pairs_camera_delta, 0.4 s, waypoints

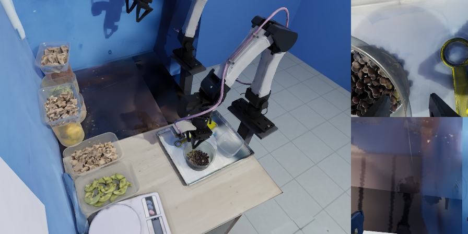R -180 -442 967, -44 77 47, -54 -64 54, 90. L 64 97 851, -22 80 56, -40 -60 69, 32. Camera 736, 5 -68 -74

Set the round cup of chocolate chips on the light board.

L: position x=+0 y=+0 z=-2 rotation rx=+0.0 ry=+0.2 rz=+0.1 grip=-31
